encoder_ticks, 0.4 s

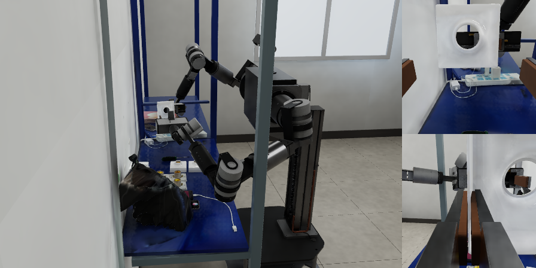R joints -145 -115 -105 107 109 122 -154, 464 -54 306, -11 98 16, 99 11 -1, 2. L joints 10 56 155 105 55 26 35, 496 65 311, 10 -100 0, -100 -10 0, 74. Camera 526 1773 847, -10 -93 -34, -99 11 0
404,744,852,3261,3287,3431,296,2,2160,2687,3809,3239,2672,2345,2449,74

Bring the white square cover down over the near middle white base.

402,744,849,3262,3293,3435,294,0,2145,2699,3824,3238,2691,2334,2424,74
